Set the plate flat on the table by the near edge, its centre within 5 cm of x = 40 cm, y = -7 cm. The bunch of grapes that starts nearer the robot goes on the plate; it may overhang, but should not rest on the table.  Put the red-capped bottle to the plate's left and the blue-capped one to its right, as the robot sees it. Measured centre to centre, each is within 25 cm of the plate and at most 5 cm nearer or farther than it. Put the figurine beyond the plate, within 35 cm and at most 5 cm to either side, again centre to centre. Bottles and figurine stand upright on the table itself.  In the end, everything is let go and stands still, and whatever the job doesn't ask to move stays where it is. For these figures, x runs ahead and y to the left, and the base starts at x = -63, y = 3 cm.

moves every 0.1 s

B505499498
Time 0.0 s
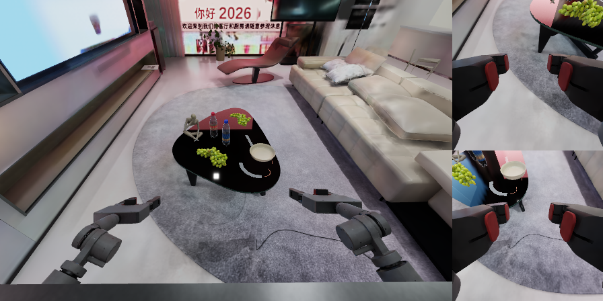C541 R598694392500569573600502498106e609637245 L392712392497568574600503501106e388638242 E500541

L502500501 B510498499
L502500501 B514496500
B518495500
B519494500
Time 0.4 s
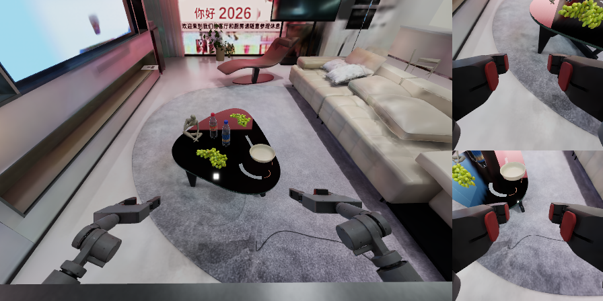C541 R599694393500568573600502498106e609637246 L392712392497568574600503501106e389638242 E500541

B520494500
B520494500
B520494500
B520494500
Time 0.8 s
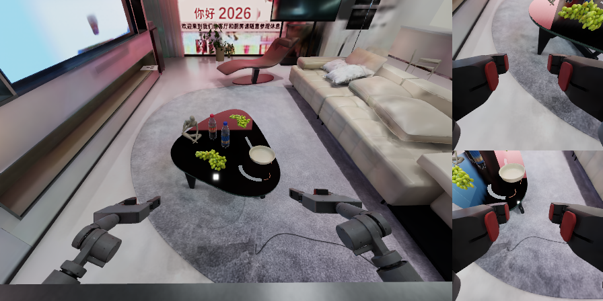C540 R605691392499568573600502499106e617633245 L399709390497568574600503502106e396634240 E500541

B519494500
B519495500
B519495499
B519495500
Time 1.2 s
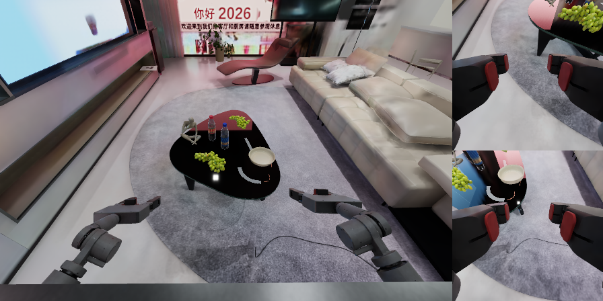C541 R600696395500568573600502498106e611638248 L394714395497568574600503501106e390640245 E500541

B520494500
B520494500
B520494500
B520494500
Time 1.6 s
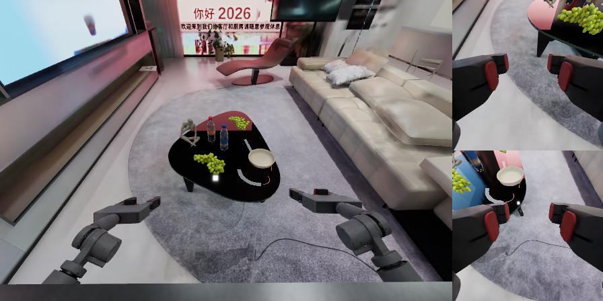C541 R601695396500568573600502498106e611637249 L395713396498568574600503500106e391639246 E500541

B519494500
B519494500
B519494500
B520494500
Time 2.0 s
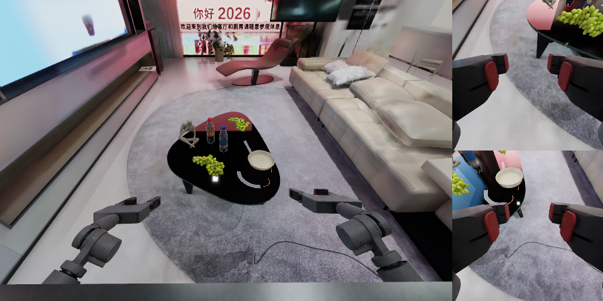C540 R599690392500568573600502499106e610632245 L392708391497568574600503501106e389634241 E500541

B520494500
B520494500
B520494500
B519494500
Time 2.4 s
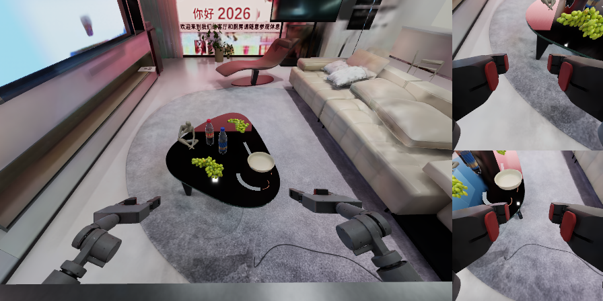C541 R598692393500568573600502498106e608634246 L391710393498568574600503501106e387636243 E500541

B519494500
B519494500
B520494500
B520494500
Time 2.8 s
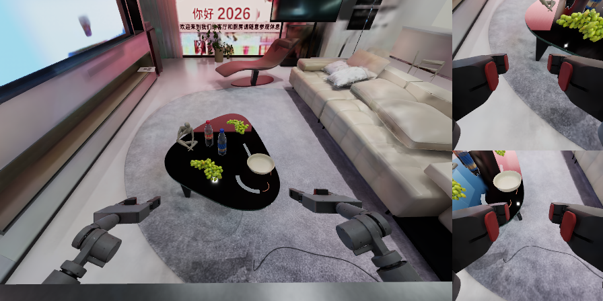C541 R600695391500568573600502498106e610637244 L394713392498568574600503500106e389638242 E500541

B520494500
B520494500
B520494499
B519494500
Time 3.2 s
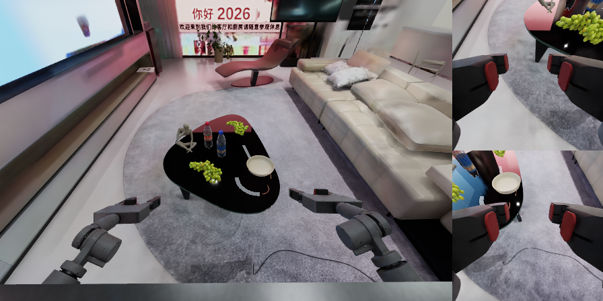C541 R597695395500568573600502499106e608637247 L390713393497568574600503501106e387638243 E500541

B519494500
B519495500
B519495500
B520495500
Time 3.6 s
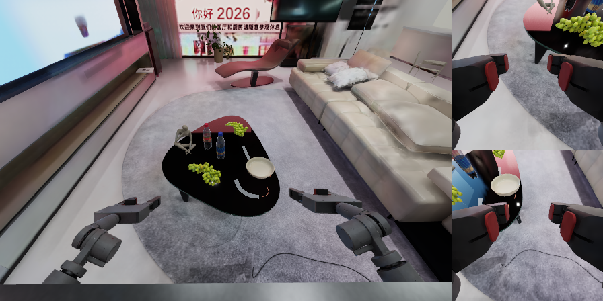C541 R598697395500568573600502498106e609639248 L392715395497568574600503501106e388640245 E500541

B520494500
B520494500
B520494500
B520494500
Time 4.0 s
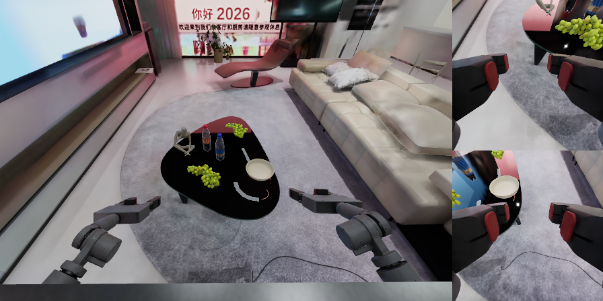C541 R601697393500568573600502498106e611639246 L395715394498568574600503500106e390640244 E500541

B520494500
B519494500
B519494500
B519494500
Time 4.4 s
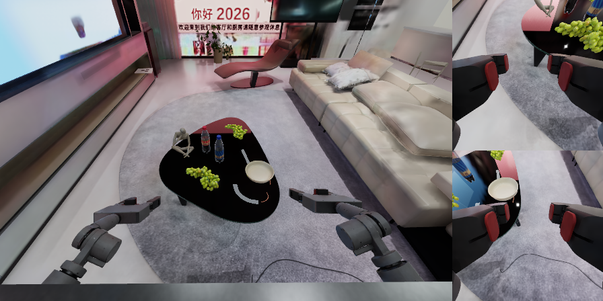C541 R603694394499568573600502499106e615636247 L397712392496568574600503502106e394637242 E500541

B519494500
B520494500
B520494500
B520494500
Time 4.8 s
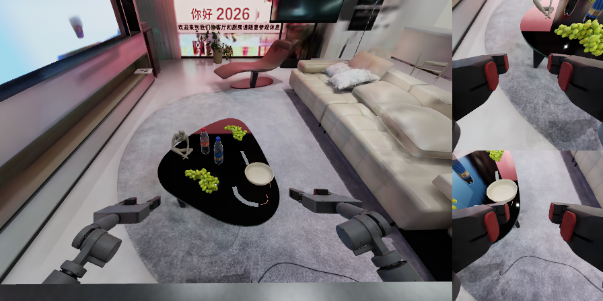C541 R601695392500568573600502499106e613637244 L395713390497568574600503501106e392638240 E500541

B520494500
B520494500
B519494500
B519494500
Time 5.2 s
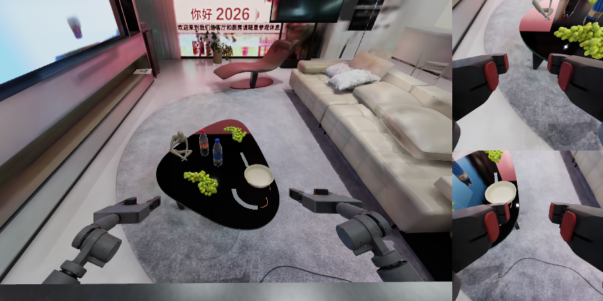C541 R601691394500568573600502498106e611633247 L395709394497568574600503501106e391635244 E500541

B519494500
B520494500
B520494500
B520494500
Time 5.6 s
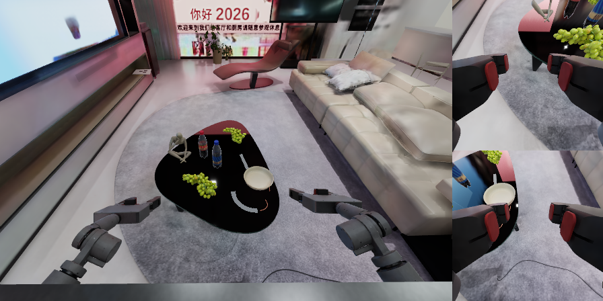C541 R601694391500568573600502498106e612636244 L395712391497568574600503501106e391638240 E500541

B520494500
B520494500
B519495500
B519495500
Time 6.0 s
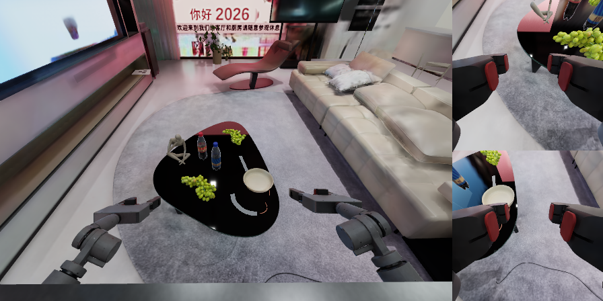C541 R603690395500568573600502498106e614632247 L397708394497568574600503501106e393634244 E500541

B519495500
B519494500
B520494500
B520494500
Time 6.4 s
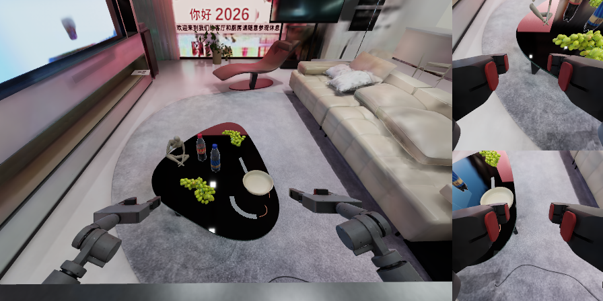C540 R600689394500568573600502498106e611632247 L394708394497568574600503501106e390633244 E500541

B520494500
B520494500
B520494500
B519494500
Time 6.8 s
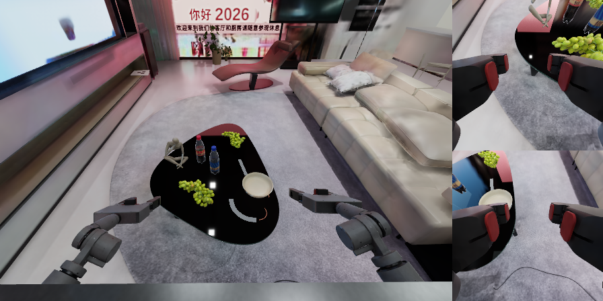C541 R600694393500568573600502498106e611636245 L394712392497568574600503501106e391637242 E500541

B519494500
B519494500
B520494500
B520494500
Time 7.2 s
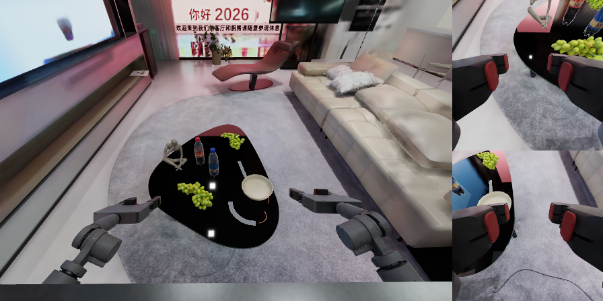C541 R600693396500568573600502499106e611635249 L394711395497568574600503501106e390637245 E500541

B520494500
B520494500
B519494500
B519494500
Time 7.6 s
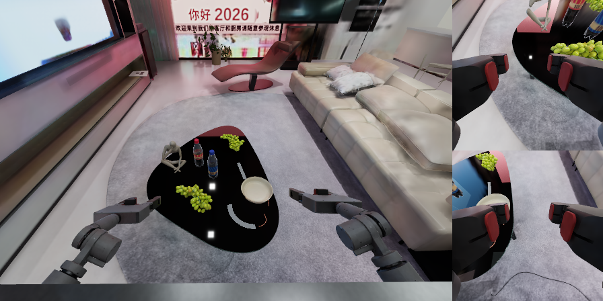C541 R597693392500568573600502498106e607635244 L391711392498568574600503500106e387636242 E500541

B519494500
B520494500
B520494499
B520494500
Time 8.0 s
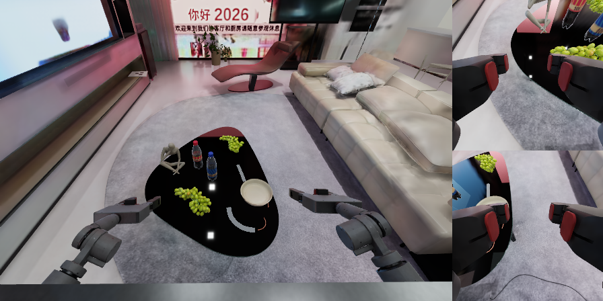C541 R600691389500568573600502498106e610633242 L394709388497568574600503501106e390634238 E500541

B520494500
B519494500
B519494500
B519494500
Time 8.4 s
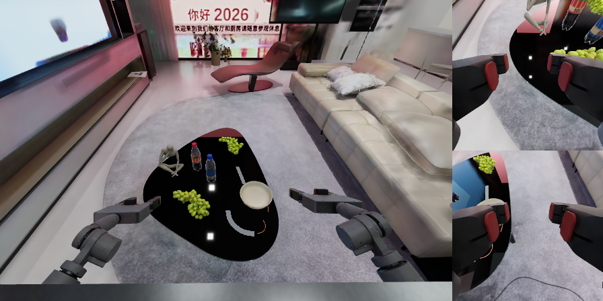C540 R597693397500568573600502498106e608636250 L391711396497568574600503501106e387637246 E500541

B520495500
B520495500
B520495500
B520494500
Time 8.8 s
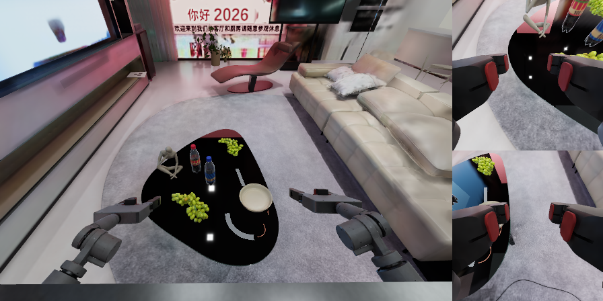C540 R599690395500568573600502498106e609632248 L393708396498568574600503500106e388633245 E500541

B520494500
B519494500
B519494500
B519494500
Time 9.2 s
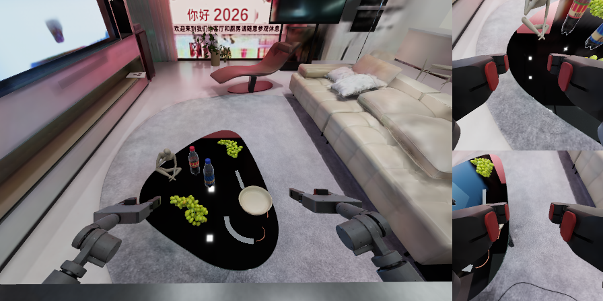C541 R600696391501568573600502497106e609638243 L394714392498568574600503500106e389639242 E500541

B520494500
B520494500
B520494500
B520494500
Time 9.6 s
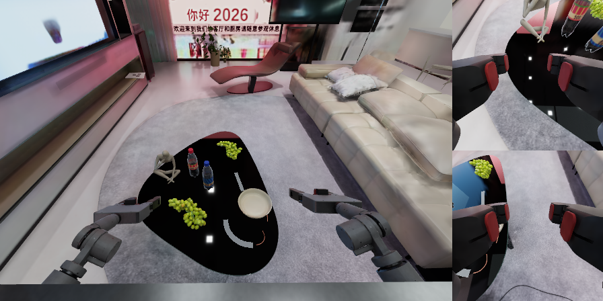C540 R601693395500568573600502499106e612635248 L395711393497568574600503502106e392636243 E500541

B519494500
B519494500
B519494500
B520494500
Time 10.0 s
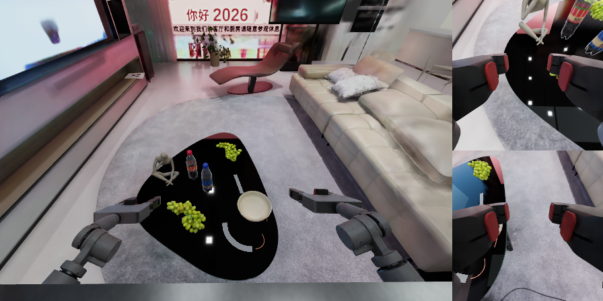C541 R599693393500568573600502498106e610635246 L393711392497568574600503501106e389637242 E500541

B520494500
B520494500
B520494500
B520494500
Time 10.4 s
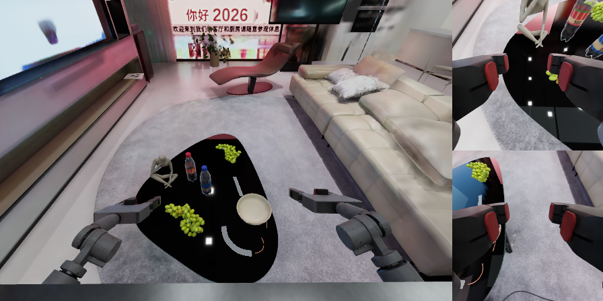C541 R599694393500568573600502498106e609636245 L393712393497568574600503501106e388637242 E500541

B520494500
B519494500
B519494500
B514496500
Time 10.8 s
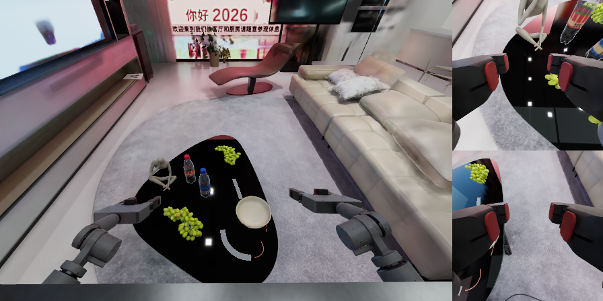C540 R601690394500568573600502498106e612632247 L395708394497568574600503501106e392634243 E500541

B510497500
B506498500
hold
hold
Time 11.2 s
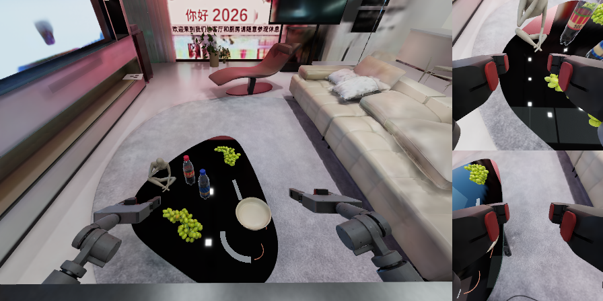C541 R602690396499568573600502499106e613632250 L396708394497568574600503502106e394634244 E500541

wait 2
R490499497496502500500 L507495497498497498500
R481498493493503501500 L513490494496494496500
R471497489490504502500e492493534 L520485492494492495500
R466496487487505502500e489489544 L523483490492490494500
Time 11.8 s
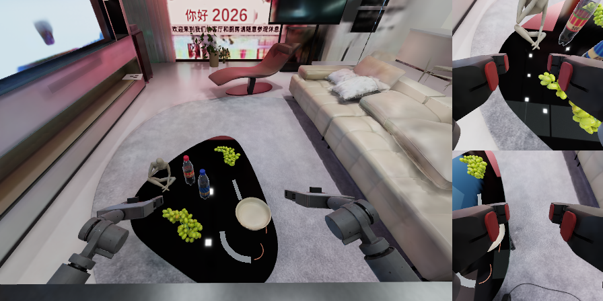C541 R593690393502577564600503494106e608630259 L401704391494573568599498511106e401634248 E500541

R463496486485506501500 L527480489491489493500
R459496485485507501500 L528479488491488493500e520493531
R456494485485507502500 L529477488491488492500e515490535
R456494485484506502500e473467551 L528478488491488492500
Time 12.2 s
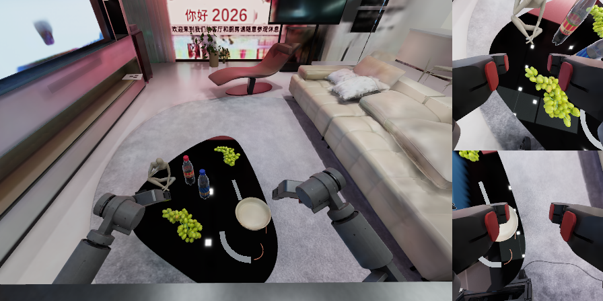C541 R576688386505589545599502484106e595622279 L414696386492582557595490529106e412630261 E500541

R459494487485506502500e481465547 L529478489491487492500
R465494488487505502500 L529477489491488493500e518481539
R471496490489504501500 L530477488490488492500e510479540
R475496492491504501500 L528477488490488493500
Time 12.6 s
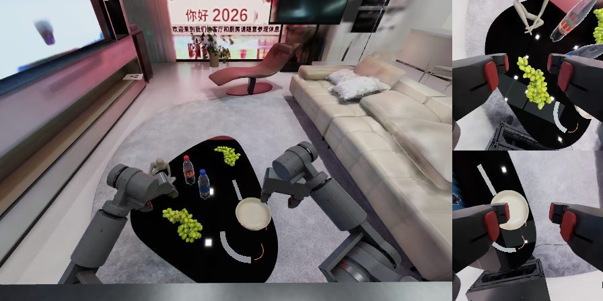C541 R563687381506596527597500477106e587609294 L426687381493590543587484547106e420622276 E500541

R486497496496502501500e501484515 L529477488491488492500
R495498499e512494508 L530477488491488492500e511473531
L527479489492489493500e500475532
L524481490492490494500
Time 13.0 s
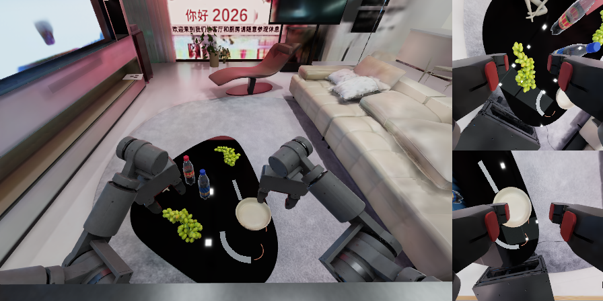C541 R560687380506597525597501476106e587605297 L438678376497595531575482564106e426612289 E500541

L520485492494492495500
Re510496505 L517486494495493496500
Re510496505 L508493497497496498500e496491510
L502497500
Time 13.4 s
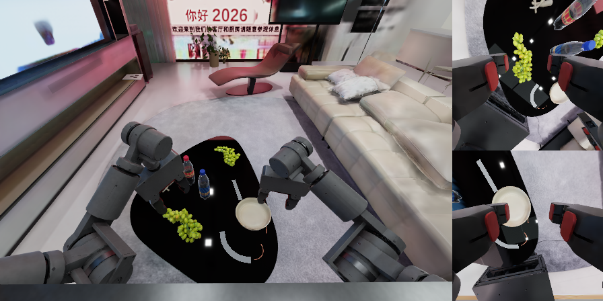C541 R561687380506597524597500475106e589605298 L444674374499597524569483570106e426605295 E500541

hold
hold
hold
R500507500e501506501 L500507500e499508500
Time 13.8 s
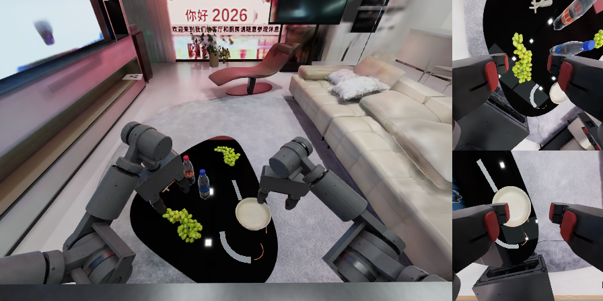C541 R560687380506597525597500476106e589605298 L443674374499597525569483570106e426606295 E500541

R500514500e501513501 L500514500e499515500
R500519500e501518500 L500518500e500519499
R500519500e500518500 L500518500e500519499
R500518500e500518500 L500518500e500519499
